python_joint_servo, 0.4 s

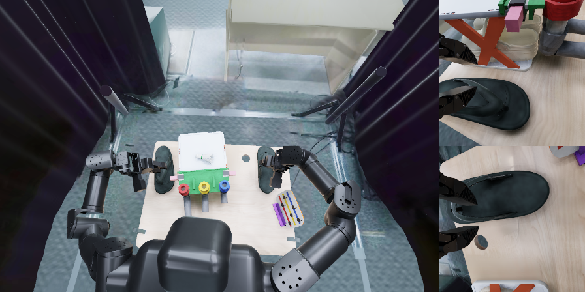R joints -78 -53 95 -77 50 -43 33, 513 -284 95, 26 16 -95, 9 98 19, 36. L joints -28 43 -12 -74 -54 -74 -51, 455 259 113, 24 -49 -84, -21 82 -54, 38. Camera 58 -46 1233, 44 1 -90, 5 -100 1
right.servo_j([-1.367, -0.932, 1.652, -1.345, 0.880, -0.751, 0.582])
right.gripper.move(0.036)
left.servo_j([-0.489, 0.754, -0.215, -1.299, -0.937, -1.297, -0.889])
left.gripper.move(0.038)

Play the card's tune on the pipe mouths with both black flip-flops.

right.servo_j([-1.370, -0.931, 1.651, -1.350, 0.875, -0.759, 0.585])
left.servo_j([-0.504, 0.763, -0.248, -1.361, -1.118, -1.282, -0.778])
